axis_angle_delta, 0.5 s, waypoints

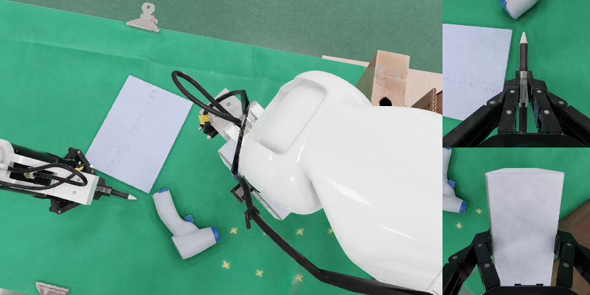R 472 -93 210, 21 2 -98, 80 -58 16, 64. L 418 190 44, 12 -43 -89, -98 7 -17, 9. Camera 283 -66 895, 29 6 -95, 21 -98 0

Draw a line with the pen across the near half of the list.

right rotation: -0.25 0.17 -0.95 0.1; gripper: 2.2
left position: 9.3 1.6 4.0; rotation: 0.32 -0.55 -0.77 59.1; gripper: 0.0
